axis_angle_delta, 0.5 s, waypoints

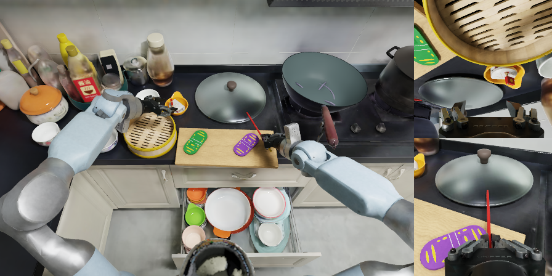R 604 -211 58, 72 28 -64, 36 -93 0, 6. L 700 166 140, 61 -53 -58, 66 75 1, 73. Camera 2 18 891, 58 0 -82, 0 -100 0

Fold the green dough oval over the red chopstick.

right position: -1.3 7.6 -0.1; rotation: -0.03 0.02 1.00 13.8; gripper: 0.0
left position: -5.5 -1.9 1.7; rotation: -0.71 -0.67 0.23 11.4; gripper: 7.4
